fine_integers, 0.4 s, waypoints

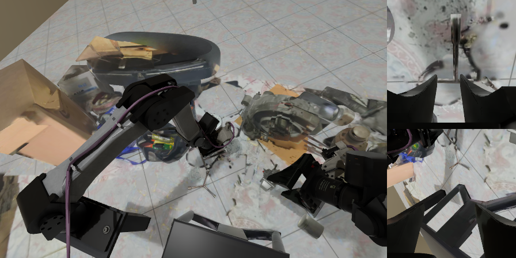R 227 -146 285, 35 61 -71, -24 -67 -70, 76. L 362 110 66, 26 -31 -92, -80 -60 -3, 34. Camera 83 -15 821, 43 27 -86, 29 -94 -15
22737,-14625,28502,-23355,4633,-3087,7634,36226,11009,6632,26117,-13204,5655,3378

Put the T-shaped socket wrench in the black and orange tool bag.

22744,-14620,28513,-23375,4756,-3192,7602,34752,10922,5496,26118,-13004,5118,3412
